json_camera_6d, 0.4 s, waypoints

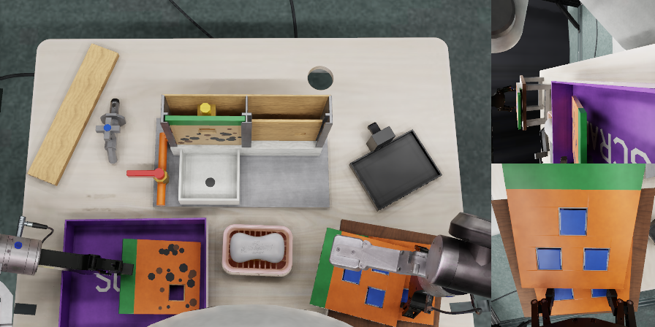R 258 184 948, 0 25 97, 25 -94 24, 68. L -205 177 1018, 92 20 35, -39 23 89, 25. Camera 1092, 0 -25 -97
{"right": {"position": [0.258, 0.184, 0.948], "rotation": [-0.969, -0.240, 0.062, 0.248, -0.939, 0.238], "gripper": 0.068}, "left": {"position": [-0.205, 0.177, 1.018], "rotation": [-0.094, 0.952, -0.291, -0.390, 0.233, 0.891], "gripper": 0.025}}

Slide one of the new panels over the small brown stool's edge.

{"right": {"position": [0.258, 0.184, 0.948], "rotation": [-0.969, -0.241, 0.062, 0.249, -0.939, 0.237], "gripper": 0.069}, "left": {"position": [-0.206, 0.179, 1.025], "rotation": [-0.076, 0.949, -0.305, -0.522, 0.222, 0.824], "gripper": 0.030}}
